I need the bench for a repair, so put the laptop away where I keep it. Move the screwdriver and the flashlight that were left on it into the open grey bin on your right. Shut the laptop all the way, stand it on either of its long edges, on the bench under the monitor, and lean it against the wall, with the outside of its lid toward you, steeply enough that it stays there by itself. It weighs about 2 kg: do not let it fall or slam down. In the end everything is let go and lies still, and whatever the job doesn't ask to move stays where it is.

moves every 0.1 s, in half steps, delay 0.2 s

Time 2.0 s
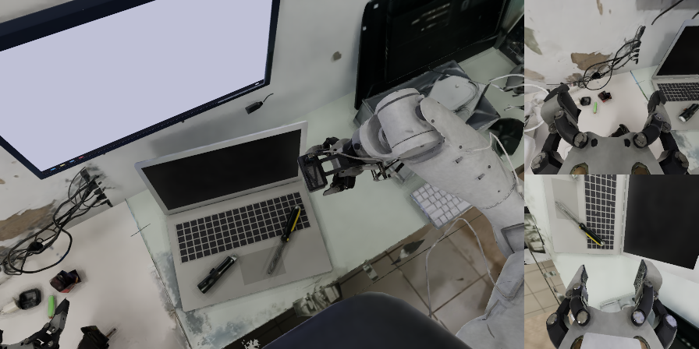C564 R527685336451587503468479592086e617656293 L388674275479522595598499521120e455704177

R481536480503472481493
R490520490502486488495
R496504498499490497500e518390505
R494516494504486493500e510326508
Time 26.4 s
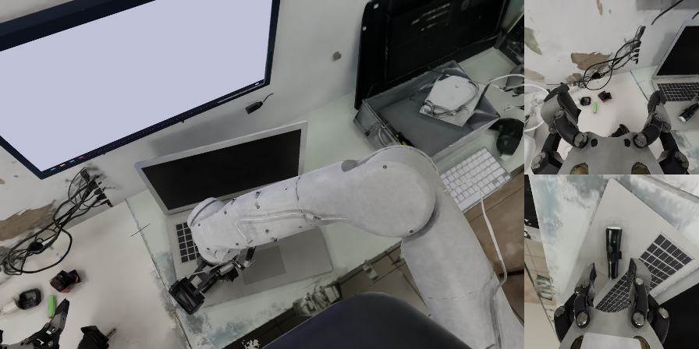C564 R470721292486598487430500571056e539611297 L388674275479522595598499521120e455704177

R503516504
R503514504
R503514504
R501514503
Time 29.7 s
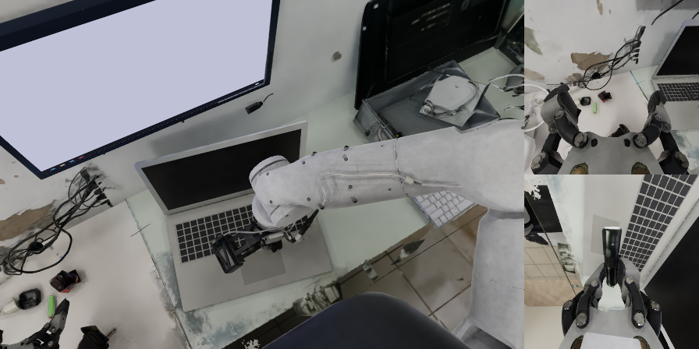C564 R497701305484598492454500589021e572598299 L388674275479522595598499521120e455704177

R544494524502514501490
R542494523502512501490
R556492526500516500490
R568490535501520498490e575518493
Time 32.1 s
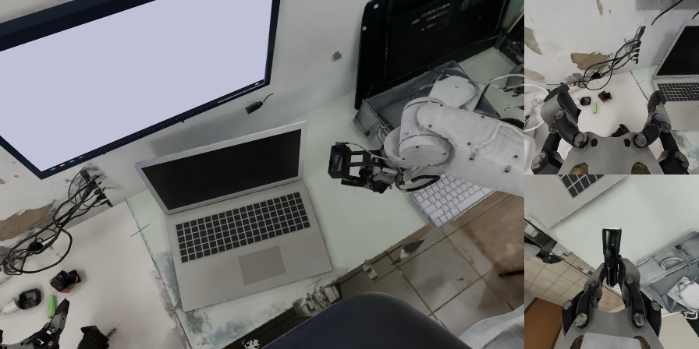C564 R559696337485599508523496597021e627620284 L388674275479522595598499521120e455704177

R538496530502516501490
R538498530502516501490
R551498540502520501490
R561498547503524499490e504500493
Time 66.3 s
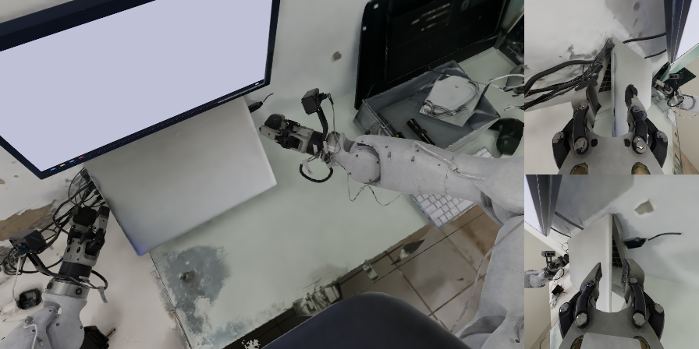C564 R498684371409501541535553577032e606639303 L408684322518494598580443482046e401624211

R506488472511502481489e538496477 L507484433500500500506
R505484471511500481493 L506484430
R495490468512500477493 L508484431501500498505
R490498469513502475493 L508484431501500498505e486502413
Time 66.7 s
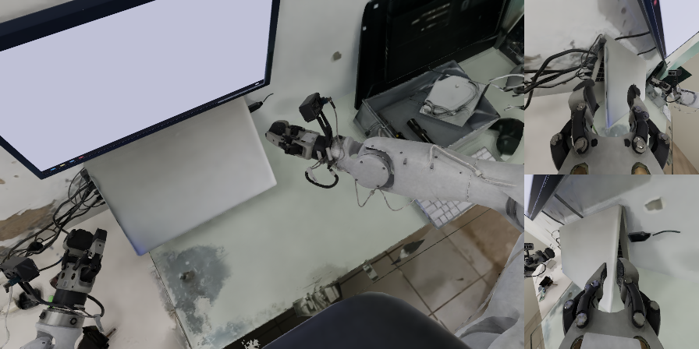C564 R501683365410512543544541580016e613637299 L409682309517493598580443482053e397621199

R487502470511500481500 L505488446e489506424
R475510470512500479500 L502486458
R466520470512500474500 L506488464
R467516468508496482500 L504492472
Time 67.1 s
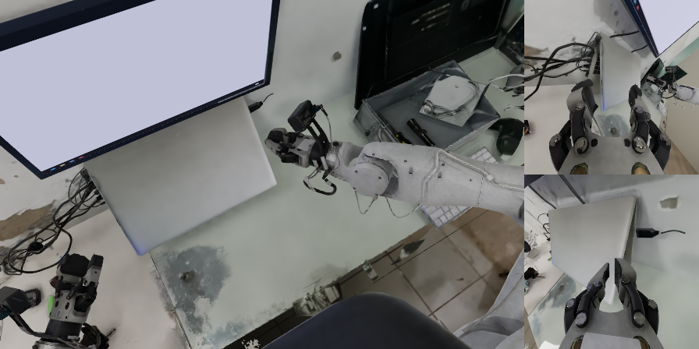C564 R499684361414523546551526582008e615635297 L410679296517493598580443482058e395620184

R474512477509498484500 L502496488
R478514481509500484500 L503498499
R476510478507498488500e483502511
R481510485506500489500e486504508
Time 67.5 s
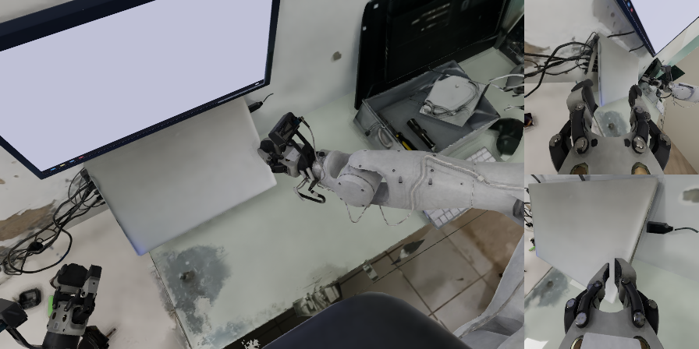C564 R494688356419532549555513583008e612633300 L410678292517493598580442482058e395620179

R484508487504500493500
R485506485504498493492
R488504489504498493492
R488504489504498493500
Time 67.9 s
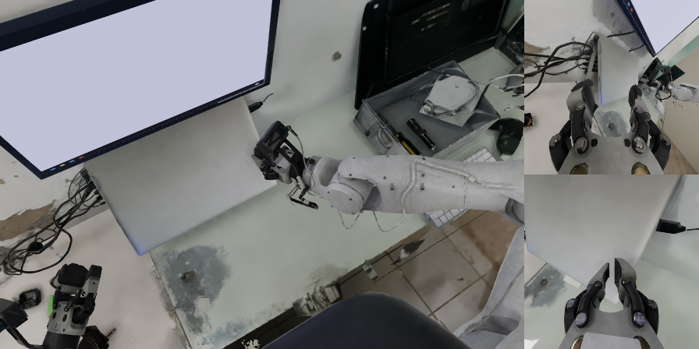C564 R491690354422536550556506583005e609633301 L410678292517493598580443482058e395620179

R488504489504500493500
R490504490503500495500
R490502492
R496500495
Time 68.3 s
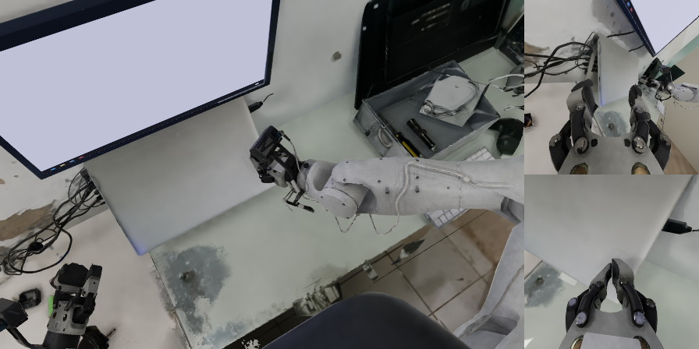C564 R490691353423539552556502583000e607632302 L411678292517493598580443482058e395620179

hold
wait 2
R496504503
R494506506
R495508509500498500500
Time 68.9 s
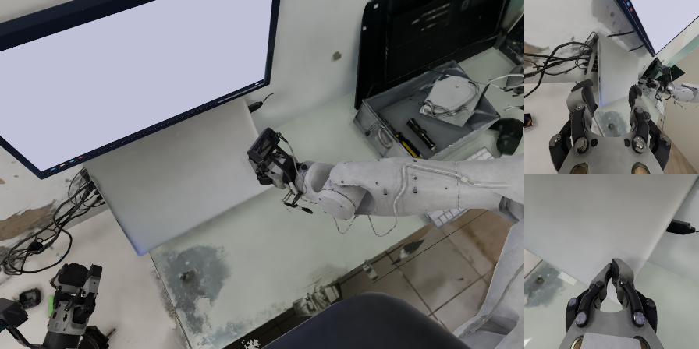C564 R489691352424539551556501583000e606632303 L411678292517493598580443482058e395620179

R495510509
R498506508
R497506505
R494508506
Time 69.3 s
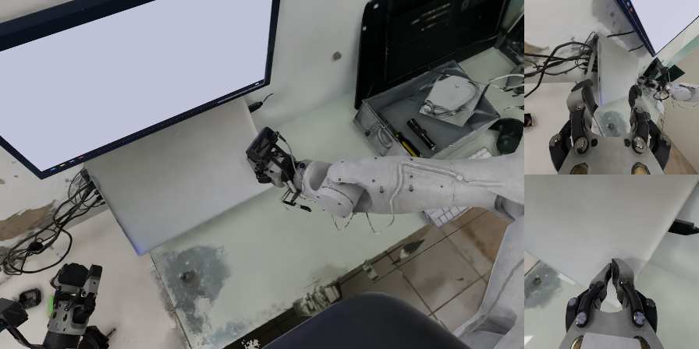C564 R488693353423539551555501583000e605632304 L411678292517493598580443482058e395620179

R493510508
R495510509
R495510509
R496506507
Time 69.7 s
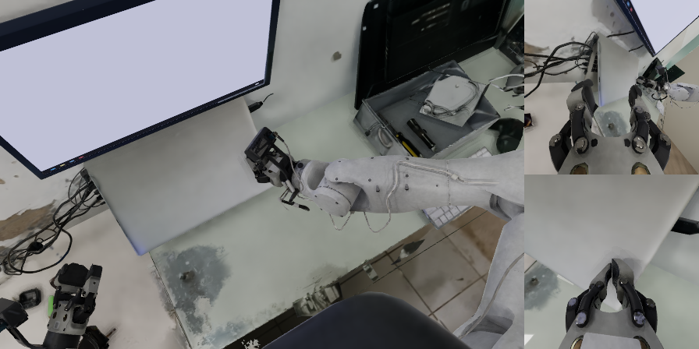C564 R487695355423539551555501583000e603633304 L411678292517493598580443482058e395620179

R496506507
R495508509
R495508509
R496506507
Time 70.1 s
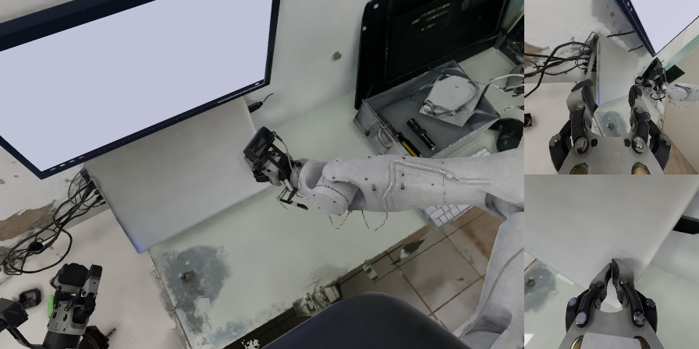C564 R487696356423539551555501583000e602633305 L411678292517493598580443482058e395620179

R496506507
R495506509
R495508509
R496506507
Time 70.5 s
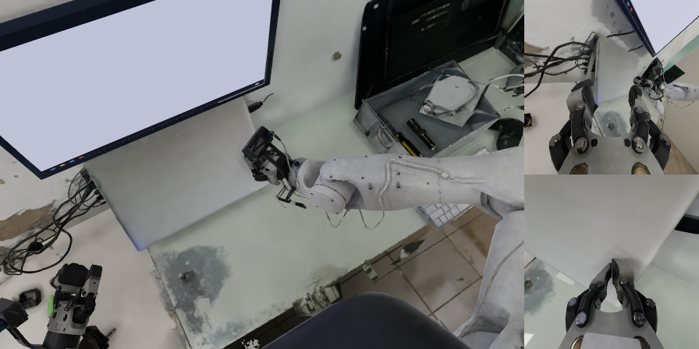C564 R486698357423539551555501583000e600634306 L411678292517493598580443482058e395620179

R496506507
R495506509
R494508511
R496504507
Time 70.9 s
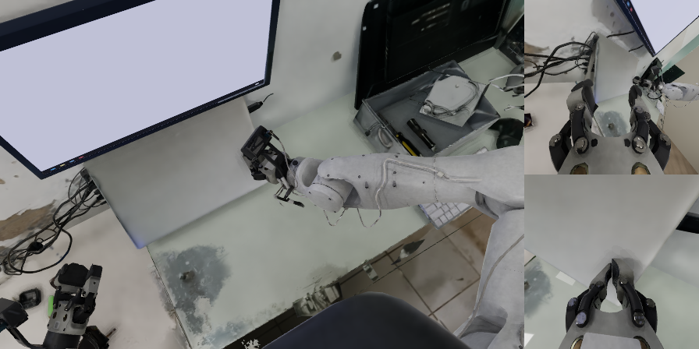C564 R485699359423539551555501583000e599634306 L411678292517493598580443482058e395620179

R496504507
R495506509
R494508511
R496504507
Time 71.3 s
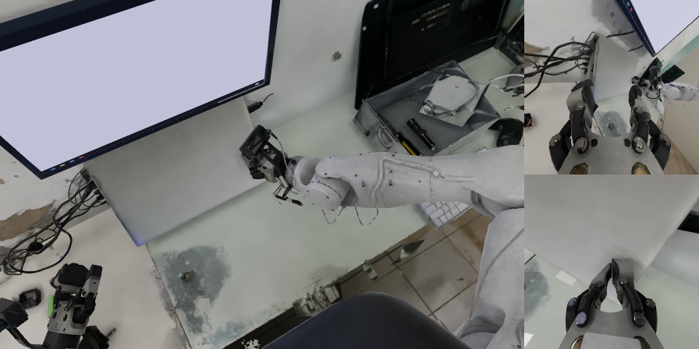C564 R484700360423539551555501583000e598635307 L411678292517493598580443482058e395620179

R496504507
R494506511
R493508512
R495504509
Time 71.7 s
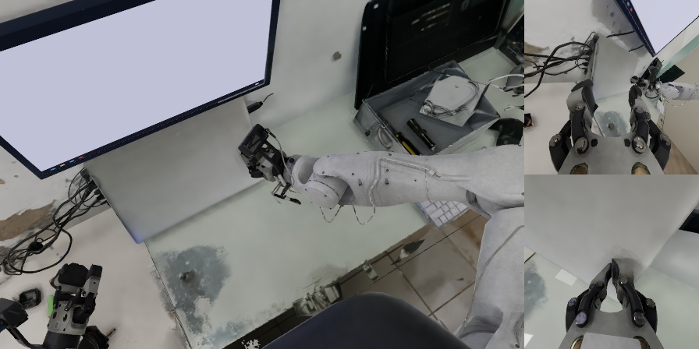C564 R484702361423539551555501583000e596635307 L411678292517493598580443482058e395620179

R496504507
R495504509
R493506512
R495504509
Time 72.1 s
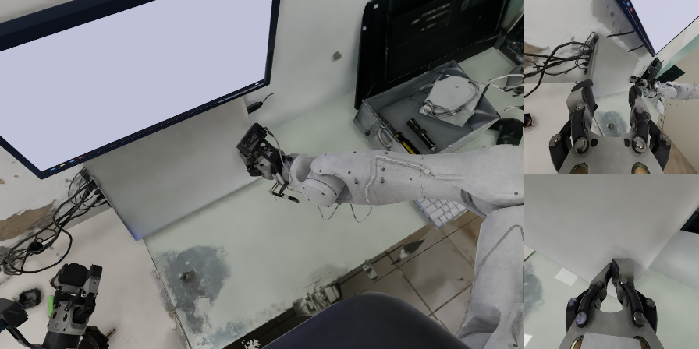C564 R483703363423539551555501583000e594636308 L411678292517493598580443482058e395620179

R495502509
R494504511
R493504512
R496502507
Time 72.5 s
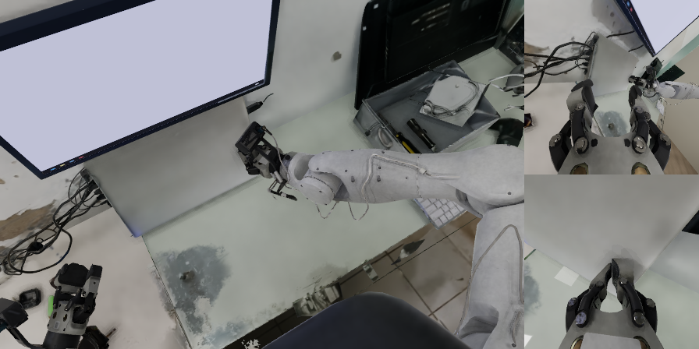C564 R482704364423539550555501583000e593637308 L411678292517493598580443482058e395620179

R496502507e500512500
R495504509
R497504510
R497502510
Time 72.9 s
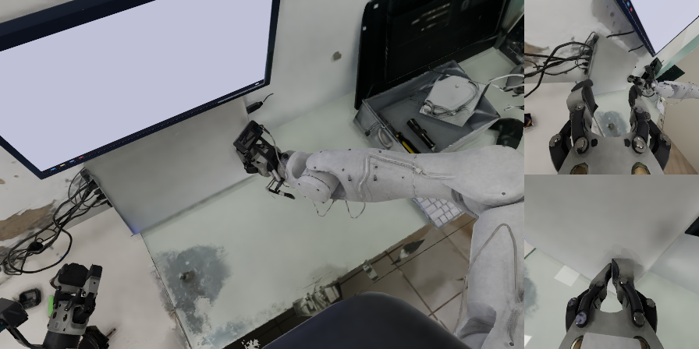C564 R481705366423539550555501584000e592638309 L411678292517493598580443482058e395620179

R498502508
R498502508
R498500508
R498500508
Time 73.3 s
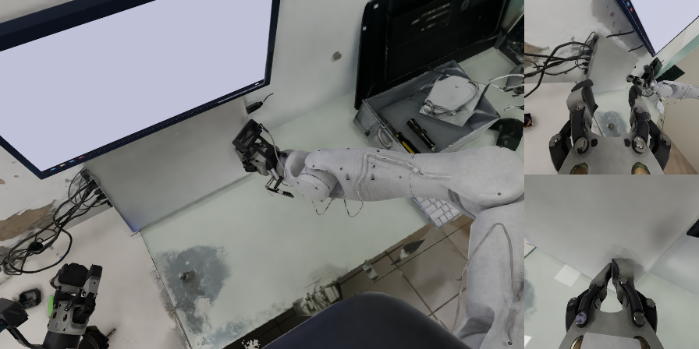C564 R480705367423539550555501584000e591639309 L411678292517493598580443482058e395620179

R498500508
R498500508
R498500508
R500500500
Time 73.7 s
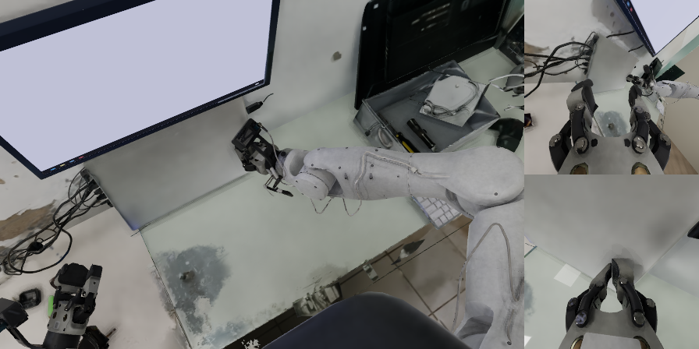C564 R480706368423539550555501584000e590639309 L411678292517493598580443482058e395620179

hold
hold
hold
R508494493
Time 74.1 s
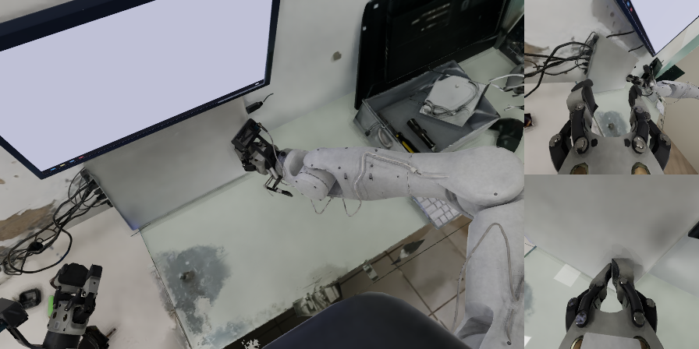C564 R480706368423539550555501583000e590639309 L411678292517493598580443482058e395620179

R518488485
R533474473500498500520
R546466461500498500520
R552462460500500500540
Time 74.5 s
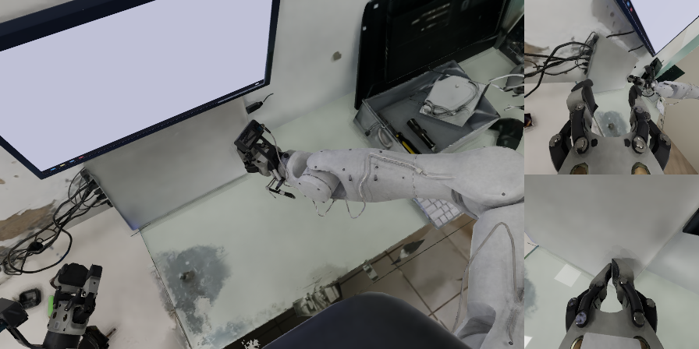C564 R482704365423539550555501583002e594638308 L411678292517493598580443482058e395620179

R547464460500500500528
R535470469500498500516
R531476473499498502518e547504473
R529478477501500503516e543508476
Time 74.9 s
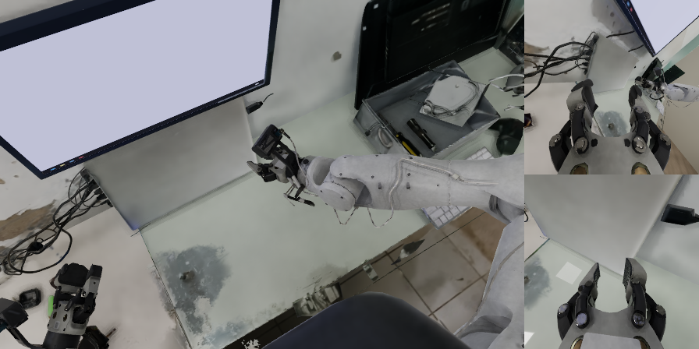C564 R492698358423540550555501583043e606635303 L411678292517493598580443482058e395620179

R522482480502500501509
R517486482
R514488487
R512490491
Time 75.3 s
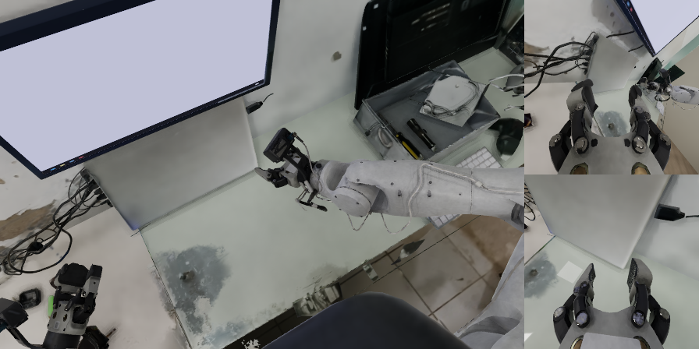C564 R497694353423539550555501584060e613636299 L411678292517493598580443482058e395620179

R509490491
R509492491
R509492491
R508492493
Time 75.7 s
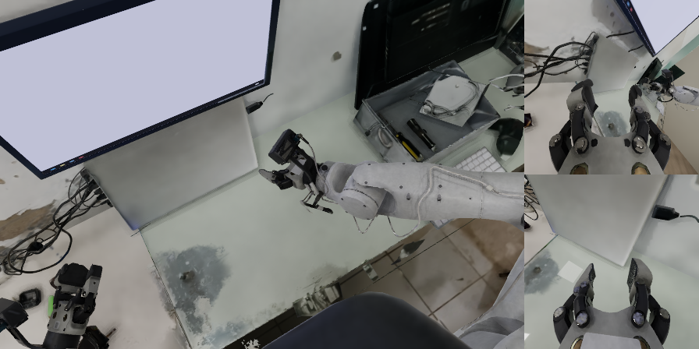C564 R500692351423539550555501584060e617636296 L411678292517493598580443482058e395620179

R508492493
R505496496
hold
hold
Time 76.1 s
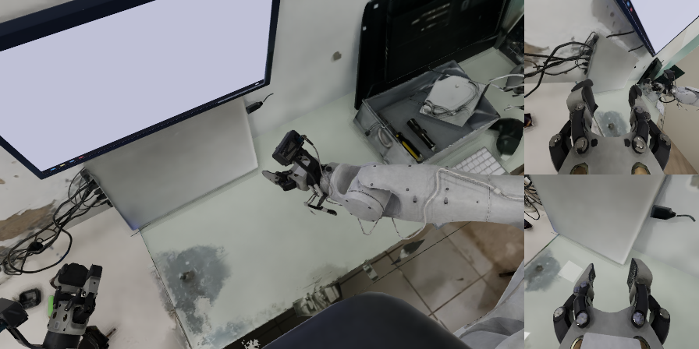C564 R501691350423539550555501584060e619636295 L411678292517493598580443482058e395620179

hold
hold
hold
hold
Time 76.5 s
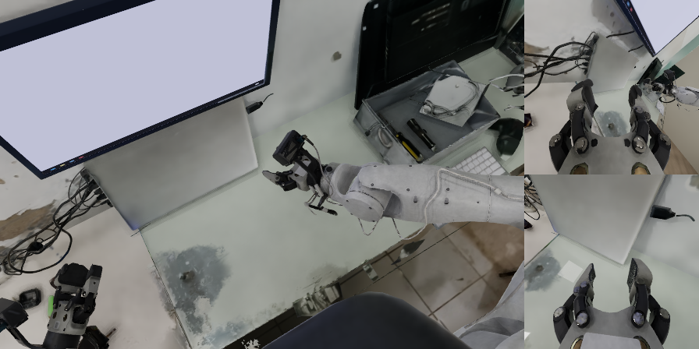C564 R501691350423539550555501584060e619636295 L411678292517493598580443482058e395620179

hold
hold
hold
hold
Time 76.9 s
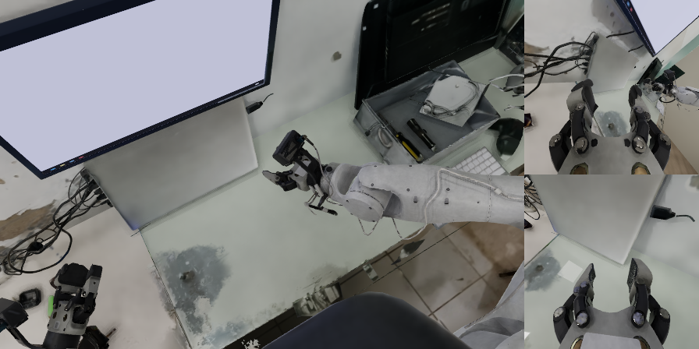C564 R501691350423539550555501584060e619636295 L411678292517493598580443482058e395620179

hold
hold
hold
hold
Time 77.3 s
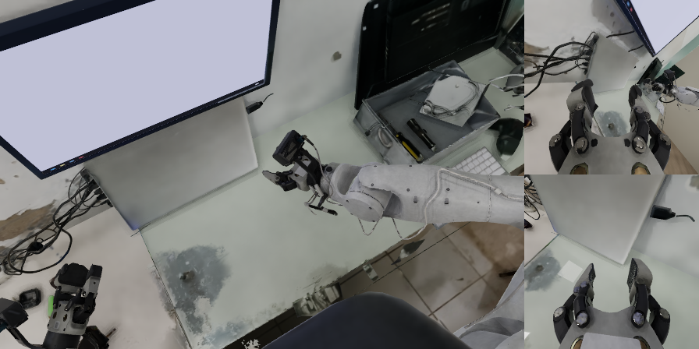C564 R501691350423539550555501584060e619636295 L411678292517493598580443482058e395620179

done
